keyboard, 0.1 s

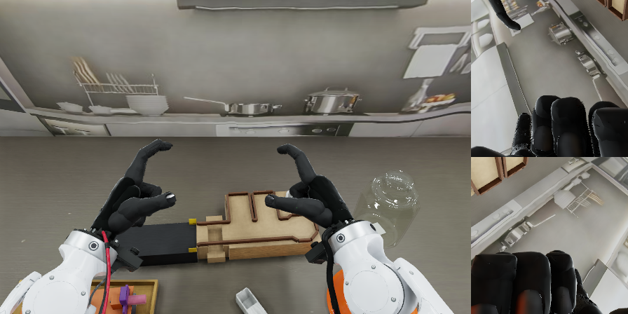R 81 476 423, -96 14 23, -22 3 -97, 93, tips -55 -103 177, -62 -218 173, -13 -137 112, 2 -131 102, 13 -132 90. L -93 435 393, 97 -21 15, -16 -3 99, 94, tips -39 102 184, -38 216 180, 2 139 117, 13 138 107, 27 128 86. Camera 682, 1 68 73, 100 -1 0

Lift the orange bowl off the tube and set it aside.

R> d10 f6 s6 q1 l3 L> d6 f6 s5 e2 j3 x9 thumb 3 2 1 index 4 -3 2
